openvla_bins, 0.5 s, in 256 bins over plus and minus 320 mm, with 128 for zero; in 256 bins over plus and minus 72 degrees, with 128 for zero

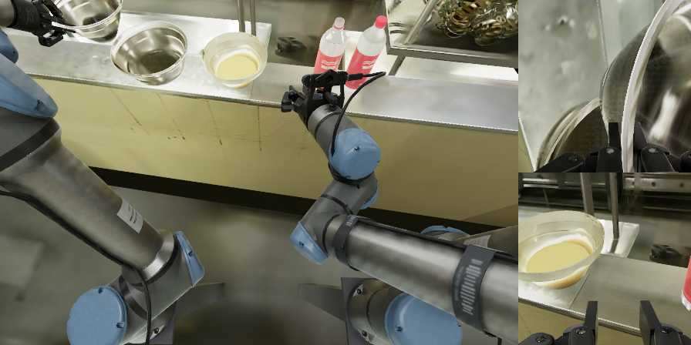R 101 -213 641, -19 -62 76, 98 -15 12, 31. L -576 -439 753, 21 -29 93, 22 -92 -33, 9. Camera 750, -1 -39 -92

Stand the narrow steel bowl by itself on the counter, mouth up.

128 128 128 128 128 128 87 80 124 141 128 128 128 0
